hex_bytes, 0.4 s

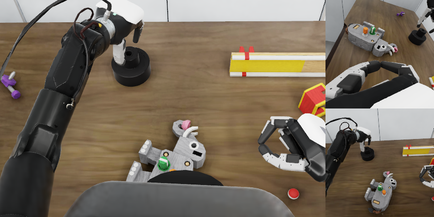R 141 746 369, -87 46 16, 4 -27 96, 0, tips -5 135 174, -4 152 172, -14 122 115, -33 124 111, -52 127 109. L -125 776 643, 1 100 1, 44 -1 90, 55, tips 9 103 184, 8 177 179, 17 123 114, 36 124 110, 55 127 108. Camera 864, -5 85 52, 100 6 0

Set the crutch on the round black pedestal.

800800800800800800FFF8008008008008008008008008008008008008008008008827A48077A87A178E2357FE79B80C80084F806800800800800800800800800800
